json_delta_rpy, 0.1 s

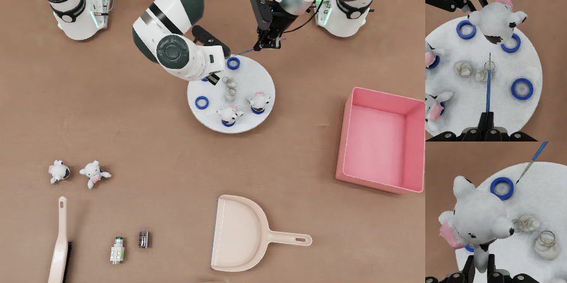R 330 -14 190, -42 16 -89, 60 79 -14, 18. L 273 152 239, 8 -37 -92, -98 -22 0, 3. Camera 871 32 1047, -34 -2 -94, 0 100 -2

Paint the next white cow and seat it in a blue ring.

{"right": {"grip": 0.00}, "left": {"grip": 0.00}}
